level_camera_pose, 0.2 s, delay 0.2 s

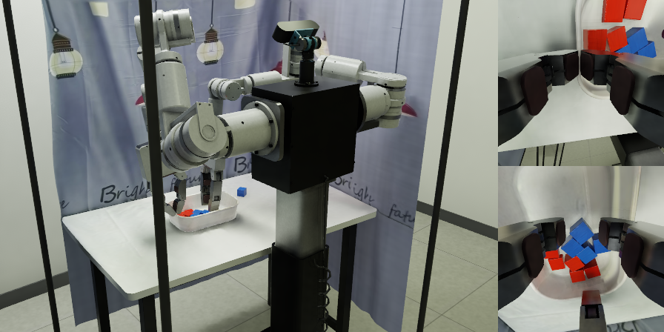R -149 807 1773, -7 99 -12, 40 -8 -91, 60. L -270 800 1692, 16 99 0, 83 -13 53, 17. Camera 863, 0 34 94, 100 0 0
R463702693493599488540492409060 L433700673516599500583487553017

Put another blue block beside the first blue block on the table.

R463703693492599488541492409064 L433700673516599500583486554016
